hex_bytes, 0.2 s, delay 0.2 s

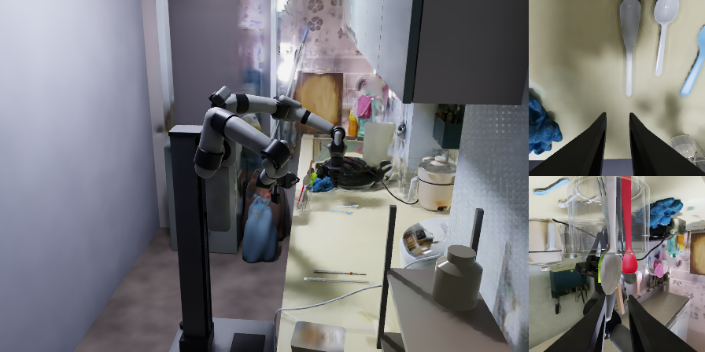R 135 722 1933, 73 29 61, -64 -1 77, 20. L 327 790 2055, 1 100 1, -17 1 -99, 21. Base. Camera 882, 0 34 94, 100 0 0

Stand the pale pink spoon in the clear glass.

7E382F7D57E87FD806C3A800800800800800800C2E800800800
